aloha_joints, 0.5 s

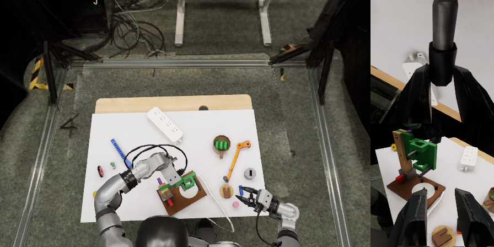R joints 6 -66 20 27 68 -41 78, 193 -239 219, 44 86 -24, 89 -45 0, 27. L joints -72 37 -67 10 30 -4 -68, 330 25 166, 24 -16 -96, -46 85 -26, 22. Camera 65 -42 1196, 38 0 -92, -3 -100 -1
[-1.262, 0.640, -1.168, 0.182, 0.526, -0.063, -1.191, 0.27, 0.104, -1.148, 0.347, 0.469, 1.191, -0.709, 1.358, 0.34]

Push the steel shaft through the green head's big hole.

[-1.239, 0.638, -1.176, 0.081, 0.561, 0.027, -1.224, 0.00, 0.104, -1.148, 0.347, 0.469, 1.191, -0.709, 1.358, 0.35]
